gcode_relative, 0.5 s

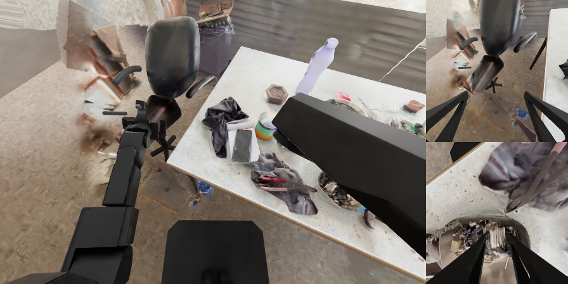R 372 -406 47, -13 19 -97, 82 57 0, 40. L 607 274 105, 85 10 -52, 2 -99 -15, 99. Base. Camera 218 25 615, 50 0 -86, 0 -100 1

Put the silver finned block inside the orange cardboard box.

T1 G91 G1 X0.3 Y-0.5 Z-0.2 A0.1 B-0.1 C-0.1 S0.0
